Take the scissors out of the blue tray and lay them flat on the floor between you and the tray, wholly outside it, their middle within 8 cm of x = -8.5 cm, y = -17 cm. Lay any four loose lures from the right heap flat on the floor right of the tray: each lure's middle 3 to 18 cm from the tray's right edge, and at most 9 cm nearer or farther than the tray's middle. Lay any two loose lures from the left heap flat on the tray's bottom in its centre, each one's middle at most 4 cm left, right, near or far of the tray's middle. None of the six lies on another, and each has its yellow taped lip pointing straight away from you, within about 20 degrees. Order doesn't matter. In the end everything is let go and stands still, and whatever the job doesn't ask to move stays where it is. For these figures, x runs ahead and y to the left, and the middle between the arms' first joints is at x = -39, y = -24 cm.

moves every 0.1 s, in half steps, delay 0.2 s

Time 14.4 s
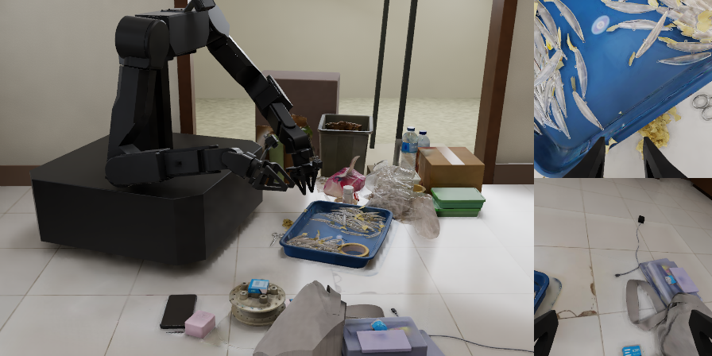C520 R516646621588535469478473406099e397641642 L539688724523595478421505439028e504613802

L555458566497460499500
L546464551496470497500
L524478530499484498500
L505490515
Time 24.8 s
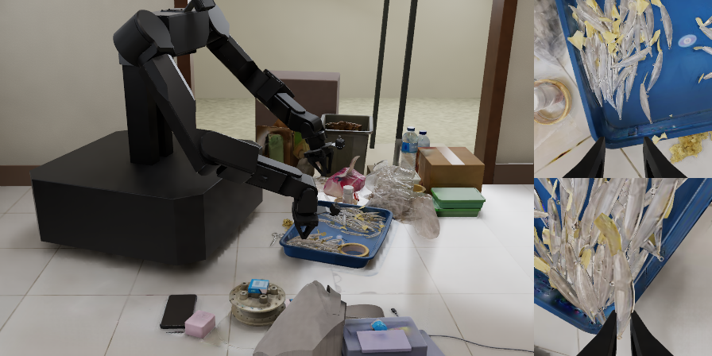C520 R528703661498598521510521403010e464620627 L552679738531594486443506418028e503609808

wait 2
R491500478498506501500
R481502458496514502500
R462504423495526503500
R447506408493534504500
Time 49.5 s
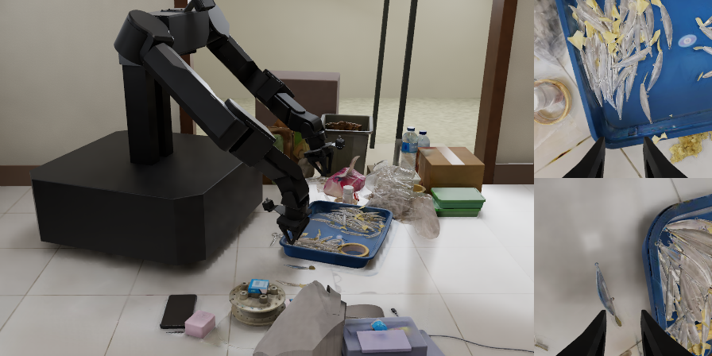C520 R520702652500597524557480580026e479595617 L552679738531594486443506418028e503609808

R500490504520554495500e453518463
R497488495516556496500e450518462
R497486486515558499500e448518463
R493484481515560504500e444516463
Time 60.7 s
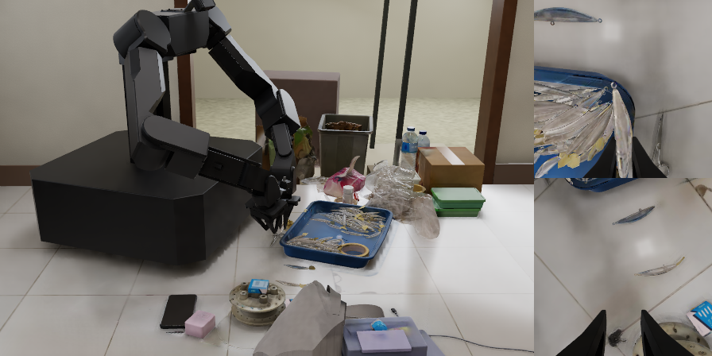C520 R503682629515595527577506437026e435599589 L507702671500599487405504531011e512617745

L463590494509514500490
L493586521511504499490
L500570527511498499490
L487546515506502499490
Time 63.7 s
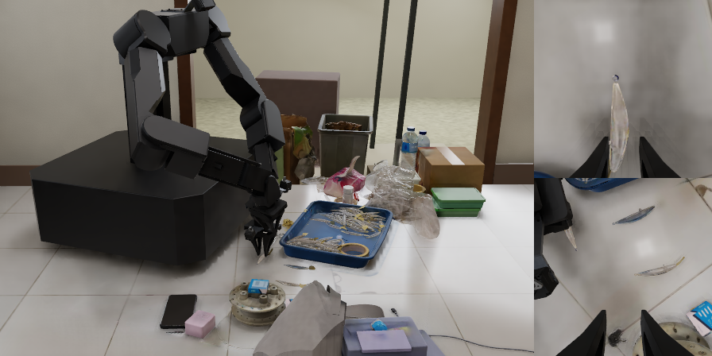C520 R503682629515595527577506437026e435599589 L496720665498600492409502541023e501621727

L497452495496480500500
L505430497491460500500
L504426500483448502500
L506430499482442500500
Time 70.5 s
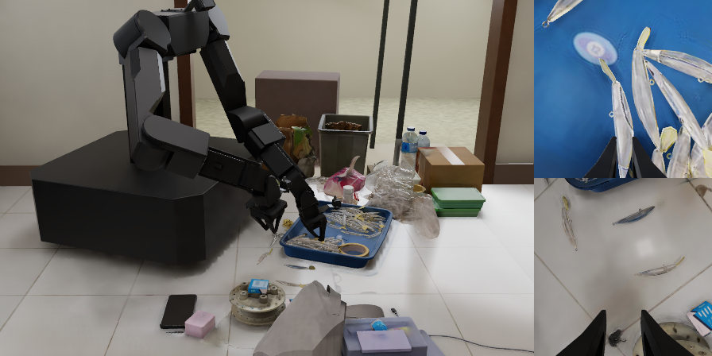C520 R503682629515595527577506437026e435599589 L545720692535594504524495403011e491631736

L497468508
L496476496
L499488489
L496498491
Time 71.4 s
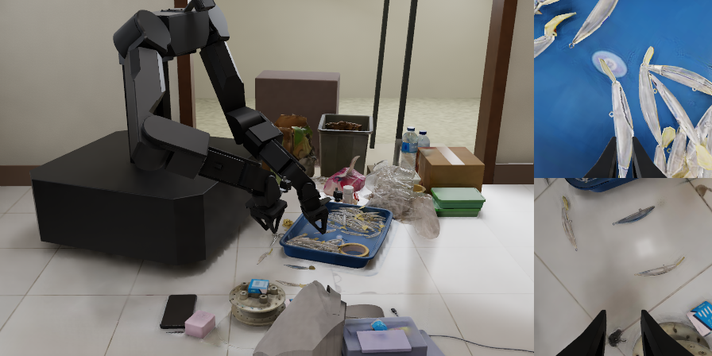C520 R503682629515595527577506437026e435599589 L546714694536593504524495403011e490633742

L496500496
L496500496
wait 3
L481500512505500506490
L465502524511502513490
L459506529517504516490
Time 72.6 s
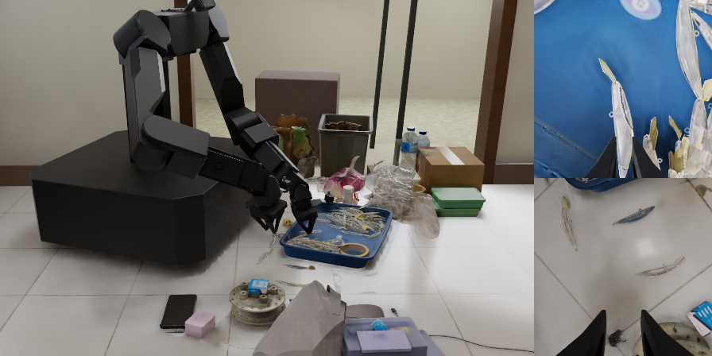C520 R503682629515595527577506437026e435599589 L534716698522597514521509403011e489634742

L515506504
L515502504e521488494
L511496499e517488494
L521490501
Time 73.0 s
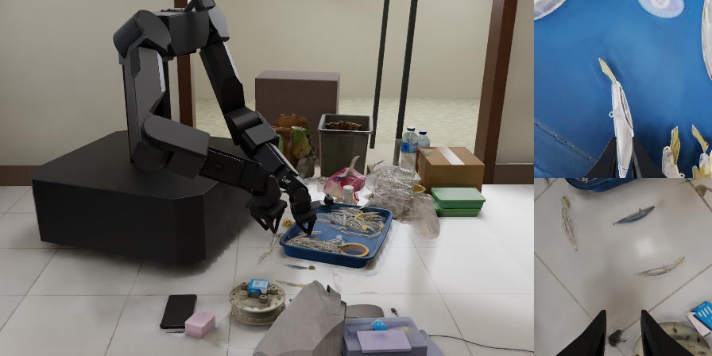C520 R503682629515595527577506437026e435599589 L534719701522596516521512403011e489634742

L516494501
L516494501
L516494501
L512494501
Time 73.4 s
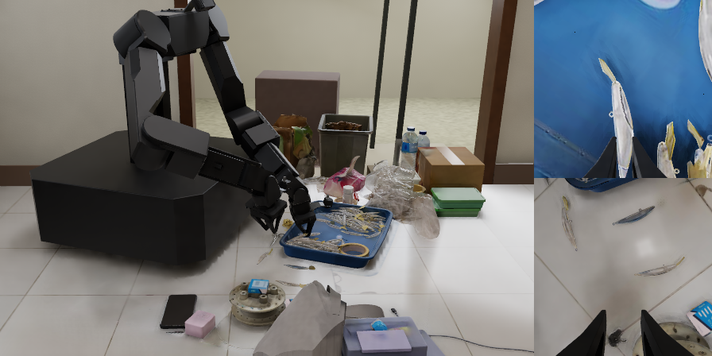C520 R503682629515595527577506437026e435599589 L534719700521596516521511403011e490633741

L505498502
hold
hold
hold
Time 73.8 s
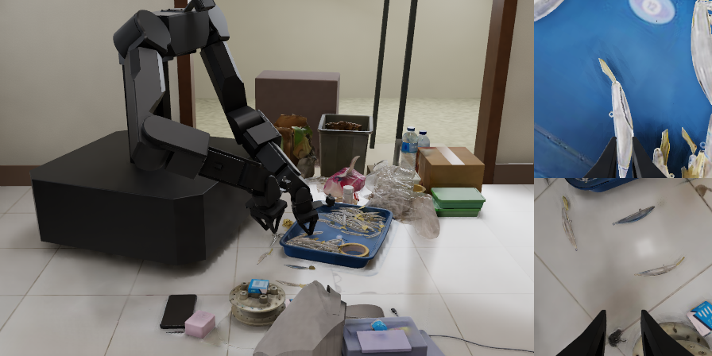C520 R503682629515595527577506437026e435599589 L536718700522596516522511403011e491632741

hold
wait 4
L500500500500500500519
L500500500500500500519
L500500500500500500515
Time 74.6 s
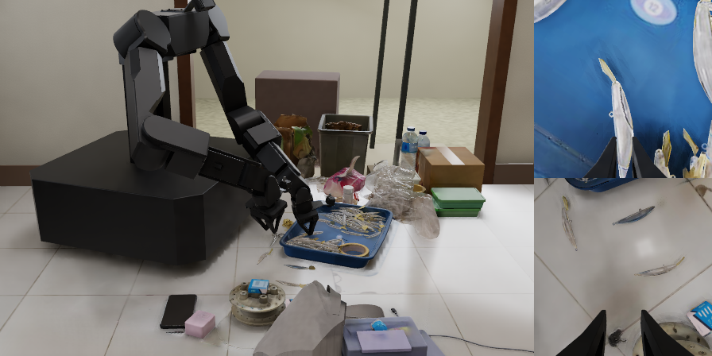C520 R503682629515595527577506437026e435599589 L536718700522596516522512403012e491632741

hold
hold
hold
hold
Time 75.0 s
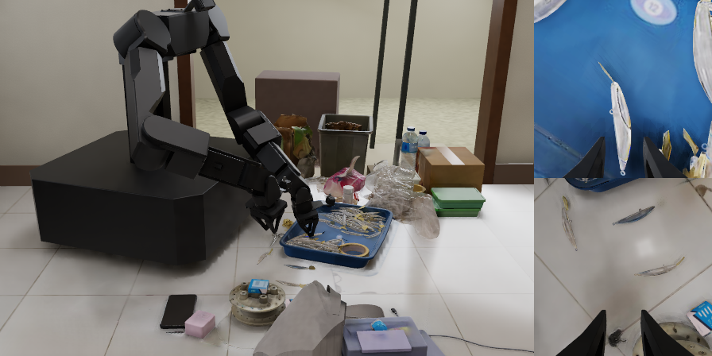C520 R503682629515595527577506437026e435599589 L536718700522596516522512403028e491632741

L500492500
L500482500
L505452502498516496500
L509428504496532493500
L518426536493540490500
L514434560493542495500
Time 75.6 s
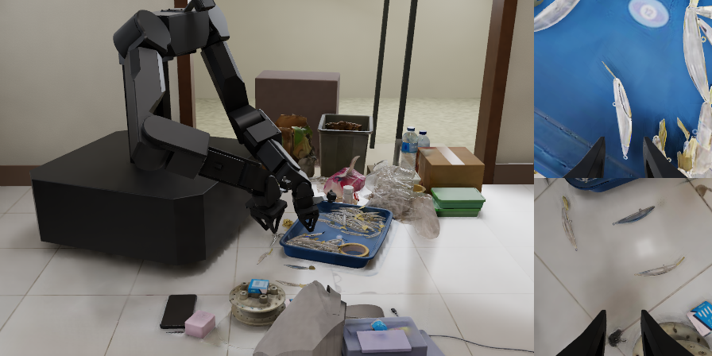C520 R503682629515595527577506437026e435599589 L537711700521596516516512402028e493632746

L521436579495544494500
L524436580494544492500
L521436574492544493500
L519438573493544495500
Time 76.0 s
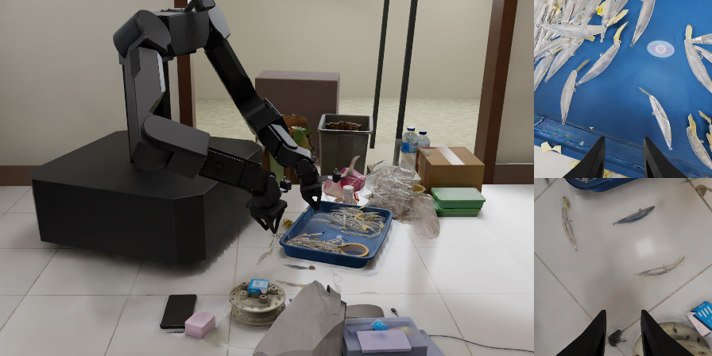C520 R503682629515595527577506437026e435599589 L544696715529596504485509402028e501626775

L520440580496544496500
L521440583496542497500
L520446571496534497500
L523450555497526495500
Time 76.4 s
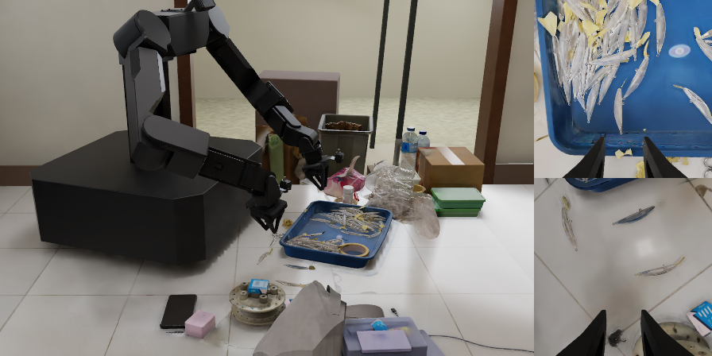C520 R503682629515595527577506437026e435599589 L549687729531595492458506410028e504617796

L508470521496514497500
L501484502
L495492489
L494492487
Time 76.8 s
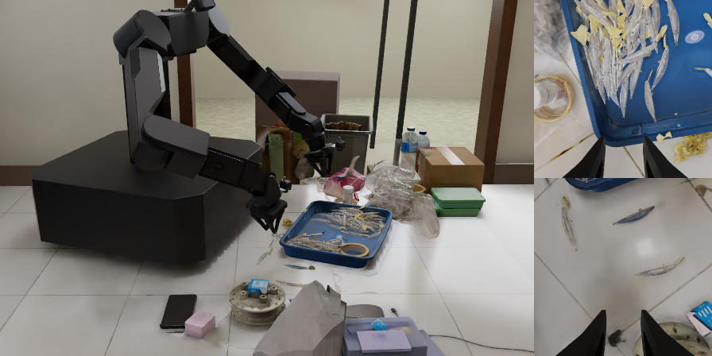C520 R503682629515595527577506437026e435599589 L552681739531594488445507417028e505607808

L495494489
L495494489
L496496493
L497498495
hold
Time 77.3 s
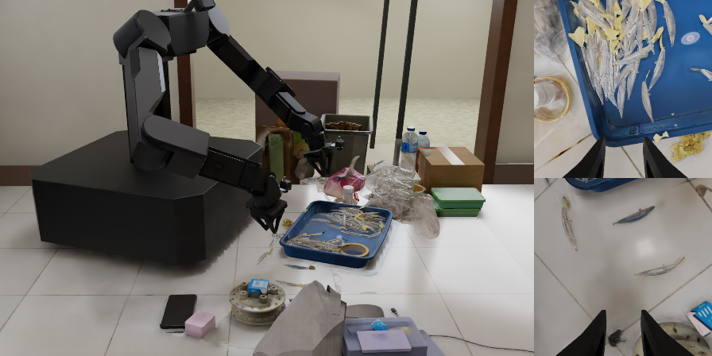C520 R503682629515595527577506437026e435599589 L552680738531594486444506417028e505607808

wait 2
R497514517497496499500
R495526534496494500500
R488548571495488503500
R484566593491482504500
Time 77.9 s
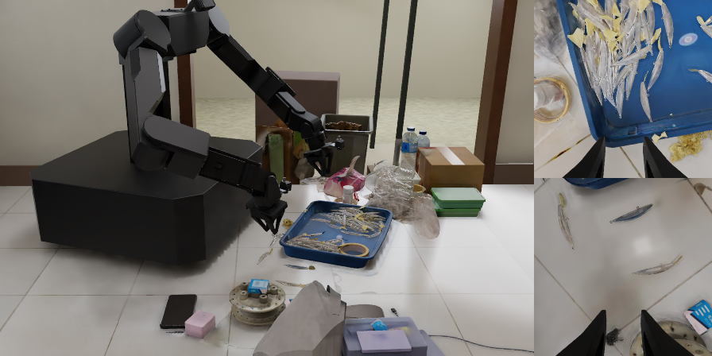C520 R504684630516596525578503437026e436601592 L552680738531594486444506417028e505607808

R482570607494480505500
R483570600494480505500
R483572582489484505500
R481574579489486505500
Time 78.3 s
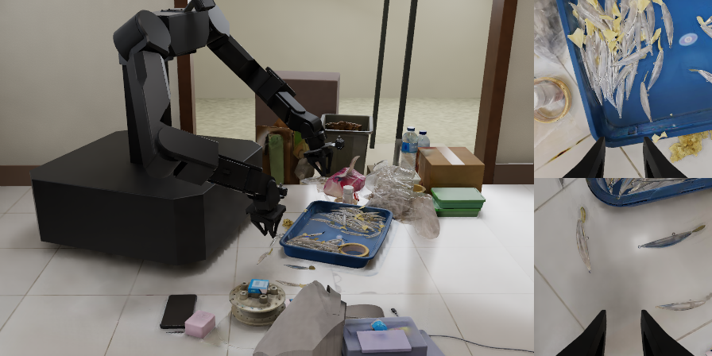C520 R502695647512597521585501447026e441609599 L552680738531594486444506417028e505607808

R479576580492484506500
R479576575490484507500
R484558535494492505500
R486540503
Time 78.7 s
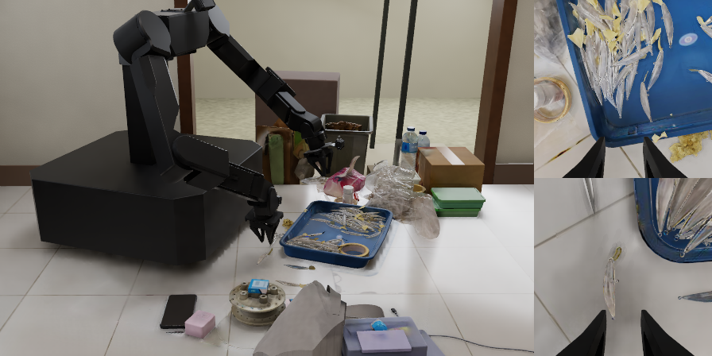C520 R500710665507599514591499458026e449618611 L552680738531594486444506417028e505607808

R490522476495502503500
R493512481
R494506492
R493506490
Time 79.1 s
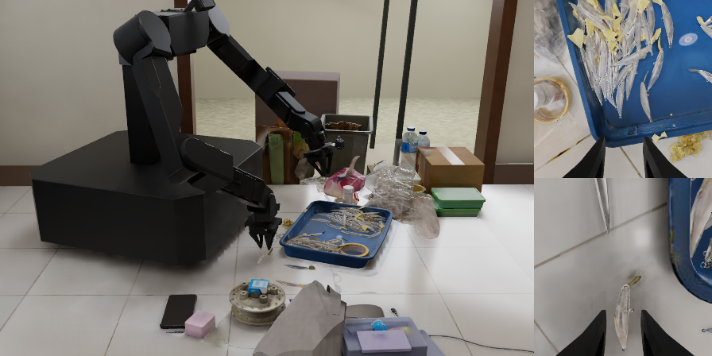C520 R499715667506599514591500459026e451621616 L552680738531594486444506417028e505607808

R493506490
R494504492
R495504494
R497502495
R497502495
R498502496
R498502496
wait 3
R497508495
R494518492
R492524488
R493524490
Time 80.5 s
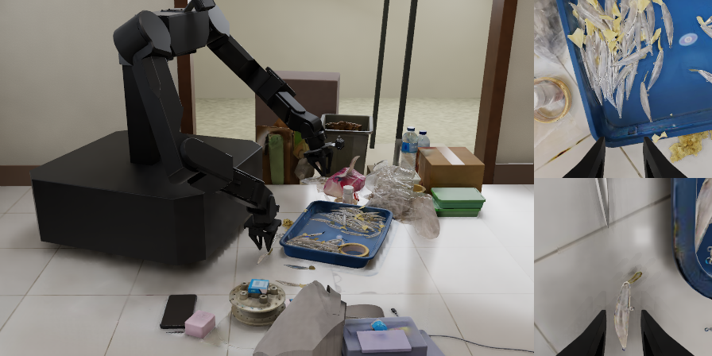C520 R498716665506599513591500459026e451621616 L552680738531594486444506417028e505607808

R498516496
R501510502
R503506510
R504504512
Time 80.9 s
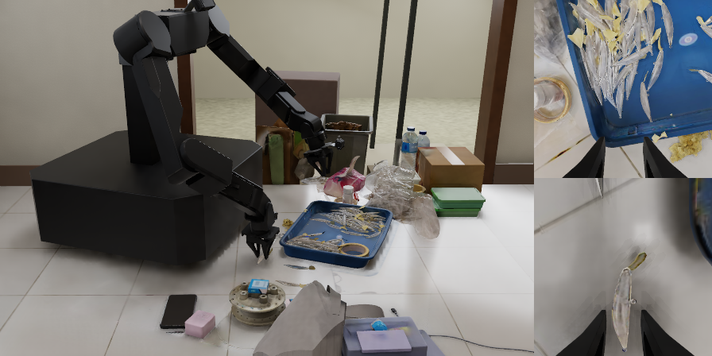C520 R496720661506599512591500458026e451621617 L552680738531594486444506417028e505607808

R504502516
R504498518
R505498520
R505498520
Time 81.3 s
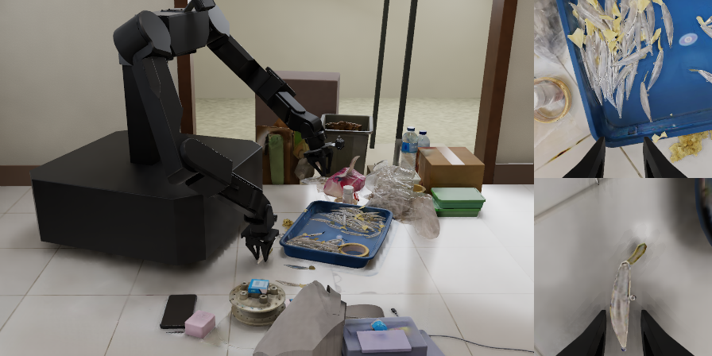C520 R496721660505599512591500458026e451621617 L552680738531594486444506417028e505607808

R505498520
R505498520
R505498520
R505498520
R505498520
R505498520
R505498520
R505498520
R505498520
R505498520504498498481
R505498520504498498481
R503498514502500499493
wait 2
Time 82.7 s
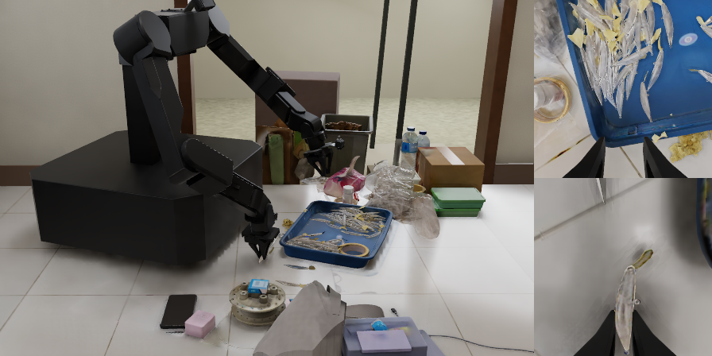C520 R497721663506599513591500459012e451622618 L552680738531594486444506417028e505607808

R500498496
R502494495
R502488495
R504470491
R508456480
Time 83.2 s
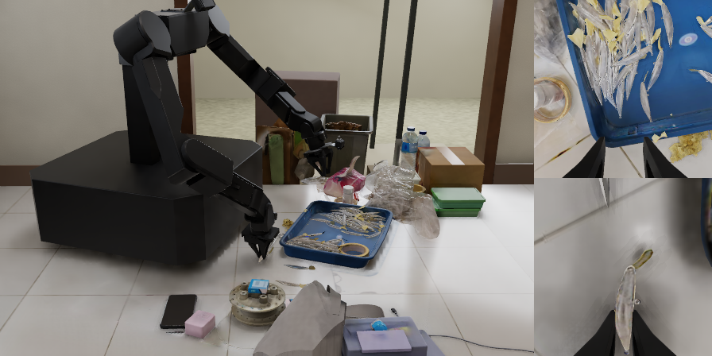C520 R496721664505599513591501459012e451621617 L552680738531594486444506417028e505607808

R514452471
R518456473
R521468483
R514482488
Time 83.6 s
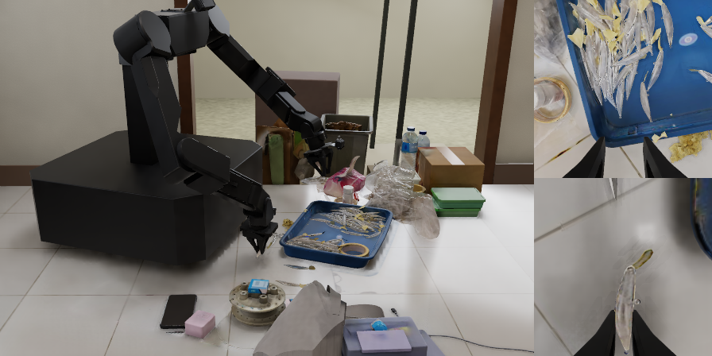C520 R496715661504599513591502459012e449620614 L552680738531594486444506417028e505607808

R508490489
R508492489
R508492489
R507492487
R508492489
R507494492
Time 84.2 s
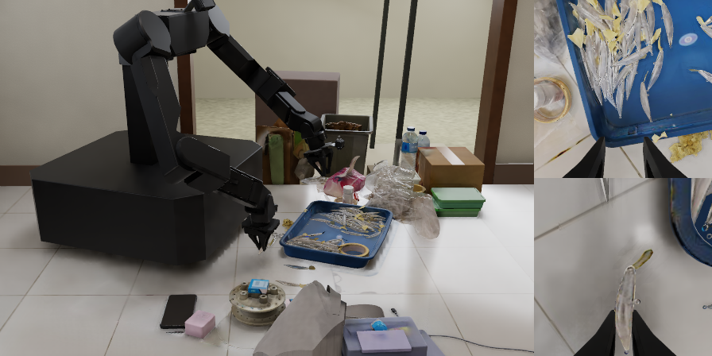C520 R497713661505599514591501459012e449619612 L552680738531594486444506417028e505607808

hold
hold
hold
hold
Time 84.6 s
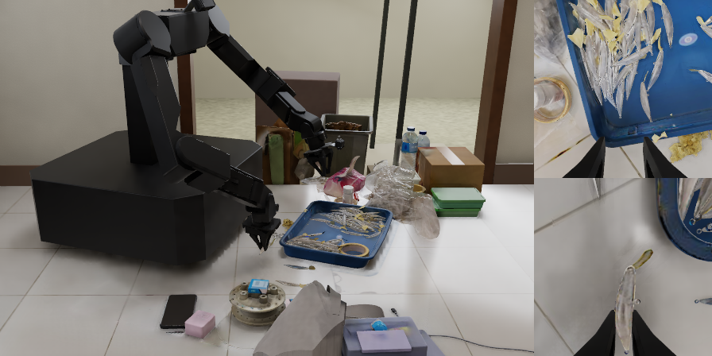C520 R498712660506599513591500458012e449618611 L552680738531594486444506417028e505607808

R502496486500514500490
R504490471500528500490
R509490451500550500490
R505496444501564502490
R521504447500566500490
R536506451500566500490
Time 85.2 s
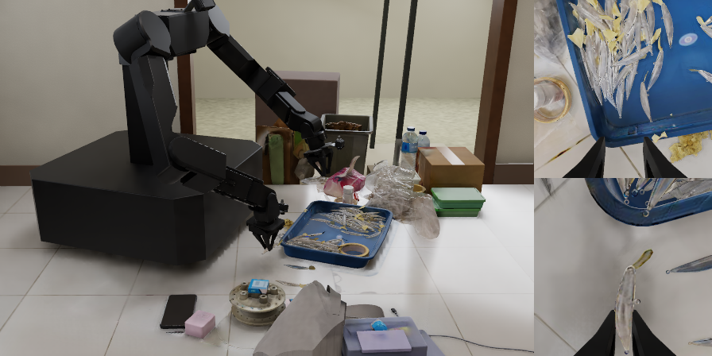C520 R501709652510599511576500435012e445618609 L552680738531594486444506417028e505607808

R547510450501568502490
R550516457503568501490
R549522464503568501490
R547524461502568504490
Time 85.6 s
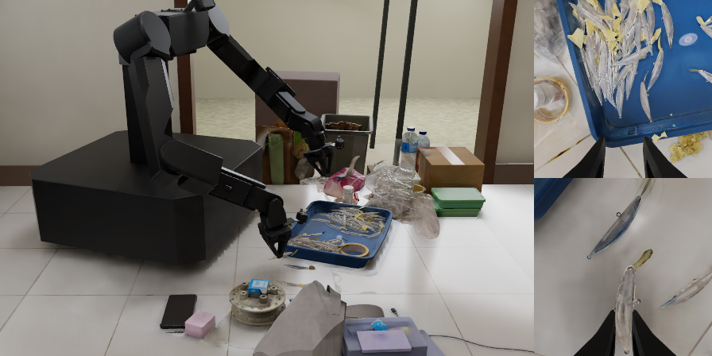C520 R511708638515599504535499406012e441621610 L552680738531594486444506417028e505607808

R528534475502562504490
R516538492501558502490
R503548510504532503490
R496556520504506503490
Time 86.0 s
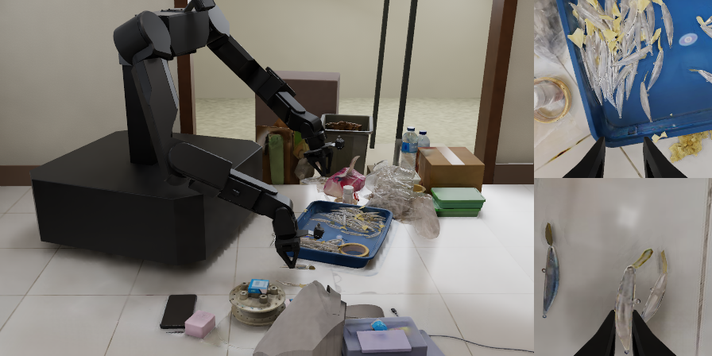C520 R519712629516599497487499401012e445625618 L552680738531594486444506417028e505607808

R487548511
R491530504
R498514510
R502508517
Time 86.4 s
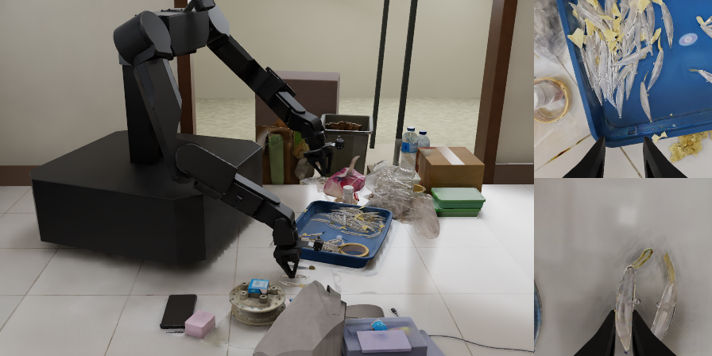C520 R518719629515599496479500402012e449627623 L552680738531594486444506417028e505607808

R503506519
R503506519
R503506519
R503506519
R501504515
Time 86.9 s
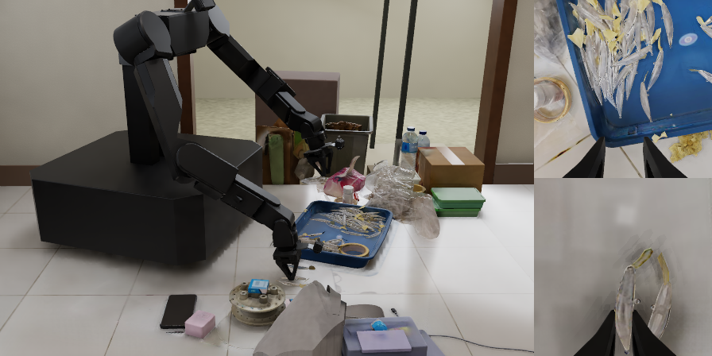C520 R518720629515599496478499402012e449627623 L552680738531594486444506417028e505607808

R499504507
hold
hold
hold
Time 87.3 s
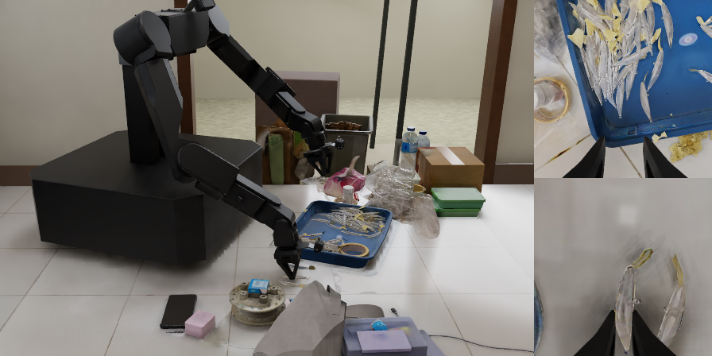C520 R519721630515599497479500402012e450627624 L552680738531594486444506417028e505607808

hold
hold
hold
hold
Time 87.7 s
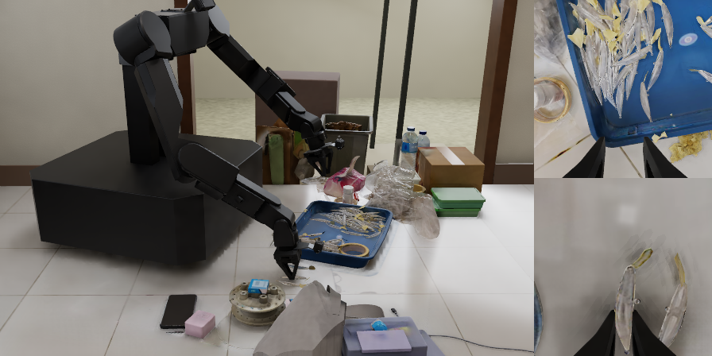C520 R519721631515599497479500402012e450627624 L552680738531594486444506417028e505607808

R500500500500500500514
R500500500500500500513
R500500500500500500511
hold
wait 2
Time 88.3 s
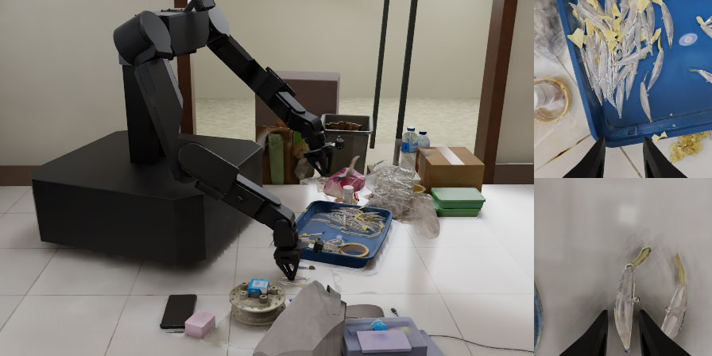C520 R519721631515599497479500402023e450627624 L552680738531594486444506417028e505607808

R500490500
R500482500
R502446499500496496500
R500418491499492494500
R507412510498484487500
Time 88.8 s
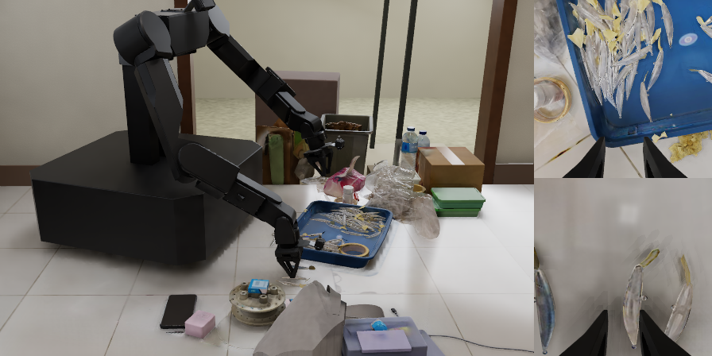C520 R520718633514599498479501402023e449627624 L552680738531594486444506417028e505607808

R519416542498478483500
R529448595503476483500
R532478618502480486500
R531500630502482490500
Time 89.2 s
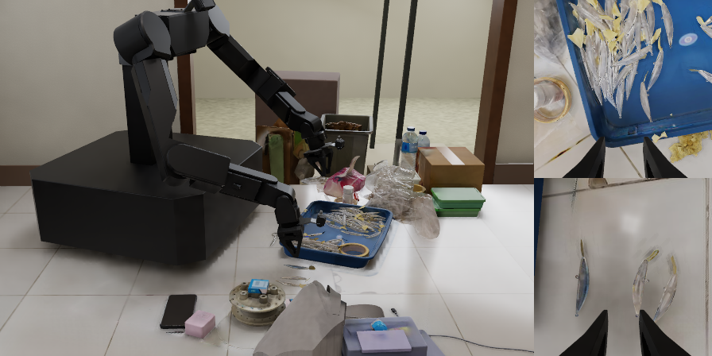C520 R523703637522598499489501401023e444626619 L552680738531594486444506417028e505607808

R533502638504480489500
R533502624502482490500
R530504610498484492500
R532506609498484492500
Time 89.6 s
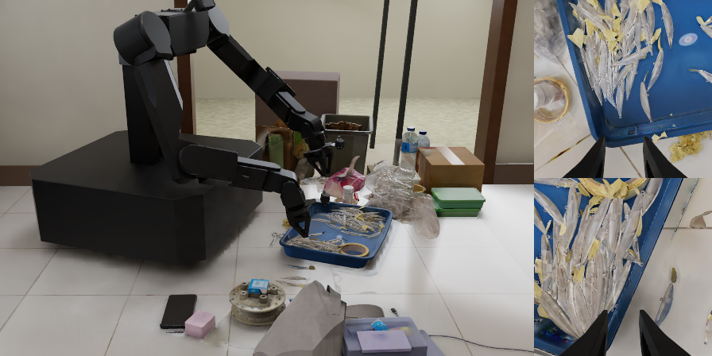C520 R531701667532595505505503400023e451629631 L552680738531594486444506417028e505607808

R538500613499484489500
R540504612499484489500
R536512612500484491500
R516550568496486493500
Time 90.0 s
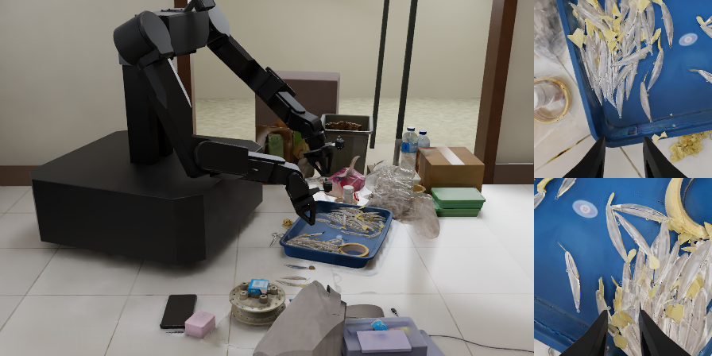C520 R537701688538592508516502401023e459630644 L552680738531594486444506417028e505607808

R498584523496486493500
R478584478492494502500
R472562458491502509500
R488524479
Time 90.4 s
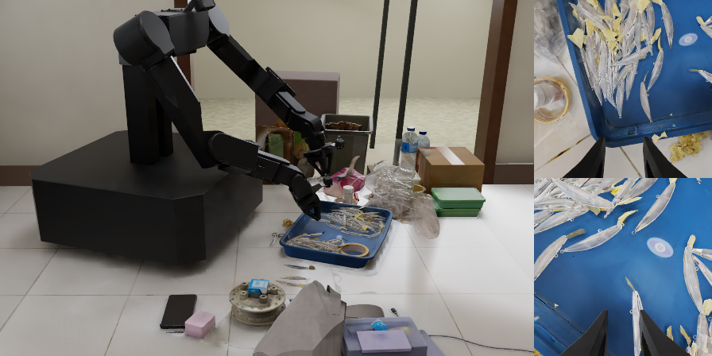C520 R541709704544588515528503404023e465629657 L552680738531594486444506417028e505607808

R495510489
R496504493
R496504493
R497504495
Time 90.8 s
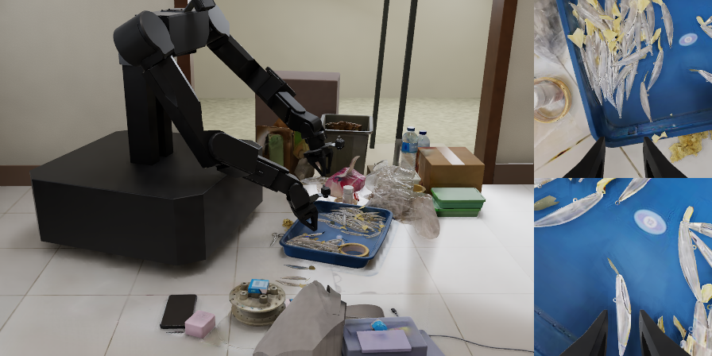C520 R539714701542590513527501404023e466629658 L552680738531594486444506417028e505607808

R497502495
R497502495
R499502494
R500500496
hold
hold
R500500496
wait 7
R497506499502498499500
R494512501504496500500
R487520497506496504500
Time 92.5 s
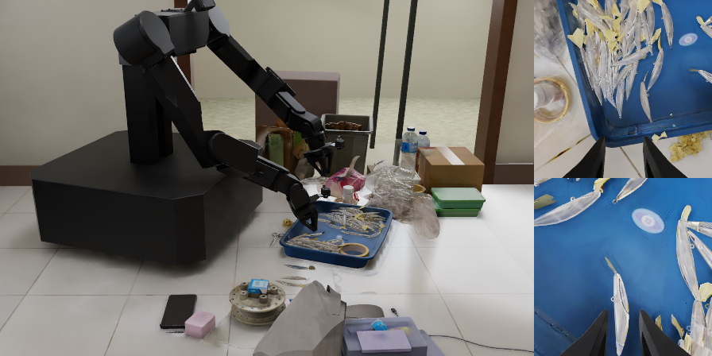C520 R539714701543590513528501404023e466629657 L552680738531594486444506417028e505607808

R485526492504496504500
R488526484
R486524485
R489516492e507494501 Le499498503
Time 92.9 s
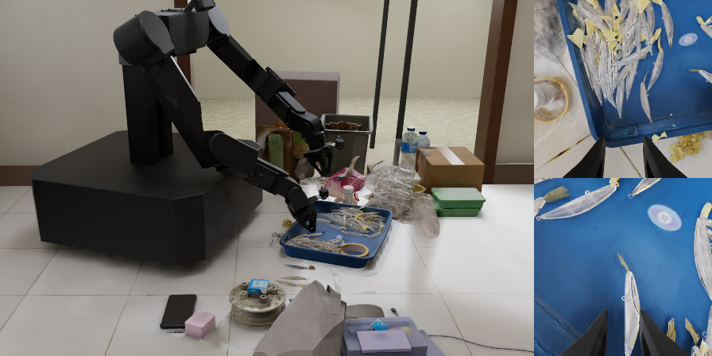C520 R538716702542589519532505405023e466629657 L552680738531594486444506417028e505607808

R493512495
R496512491
R503508487
R501506493
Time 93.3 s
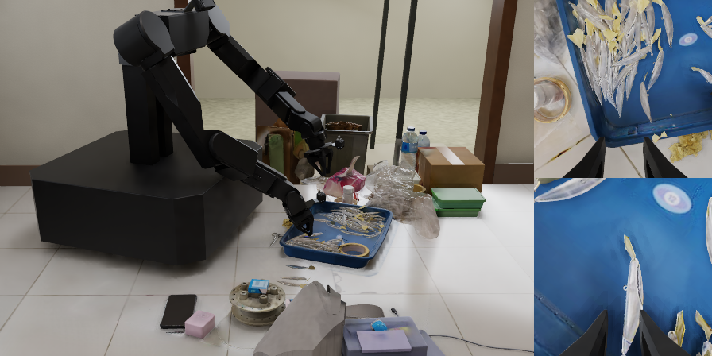C520 R536719702541589520531506405023e466629657 L552680738531594486444506417028e505607808

R502504495
hold
hold
hold
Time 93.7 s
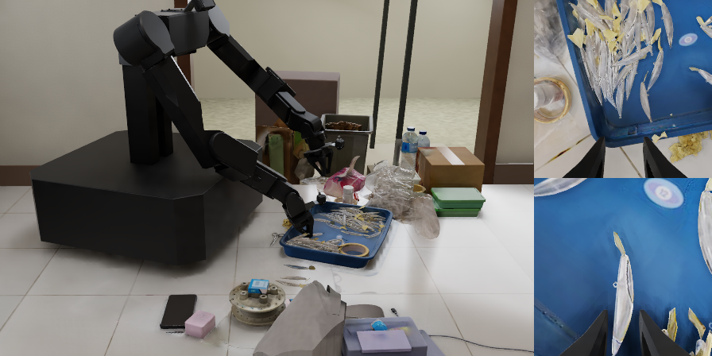C520 R536720700541589518531505405023e466628657 L552680738531594486444506417028e505607808

hold
hold
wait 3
R499500503500502500483
R499502503500502500483
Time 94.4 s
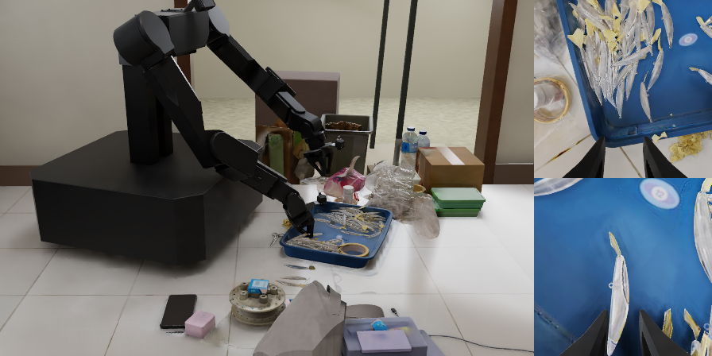C520 R536720700541589518531505405023e466628657 L552680738531594486444506417028e505607808

R497500508501500502494
R496500506
R497500508
R500498504
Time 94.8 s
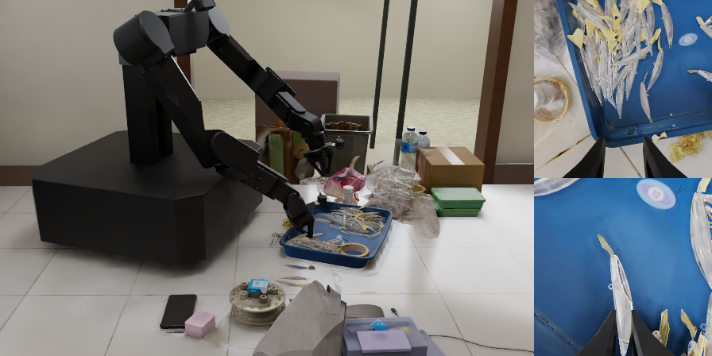C520 R536720699541590517531505405011e467628657 L552680738531594486444506417028e505607808

R500490504
R502480504
R504446503
R499422494
